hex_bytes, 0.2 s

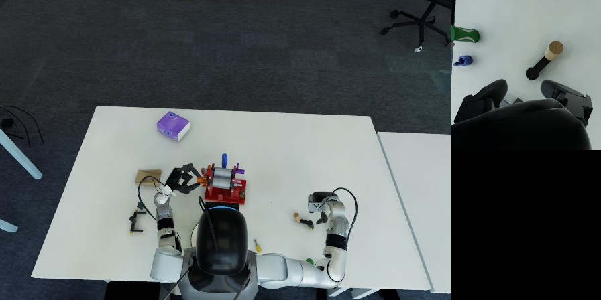R 360 972 370, -10 93 -35, -21 33 92, 43, tips -16 57 131, -17 109 128, -50 43 60. L -73 915 483, 99 1 -12, 10 -53 84, 21, tips 6 68 123, 8 96 130, 45 40 55. Camera 1053, 2 83 56, 100 -3 0

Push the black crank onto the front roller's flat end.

8008008008008008007CB8008008008008008008008008008047F5820800800800FFF800800800800800800800800800
